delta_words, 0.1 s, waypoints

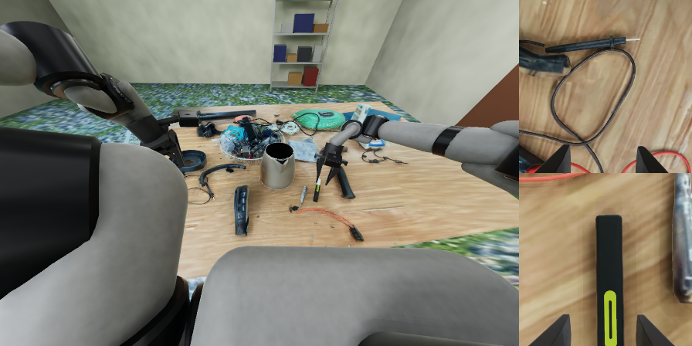R 224 399 349, -20 86 -46, -91 0 41, 29. L -227 265 309, 23 97 10, 41 0 -91, 30. Base. Camera 449, -1 71 70, 100 1 0

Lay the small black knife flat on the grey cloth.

R left 3 down 7 near 2 tipaway 0 open 1 L right 0 tipaway 0 B500500500
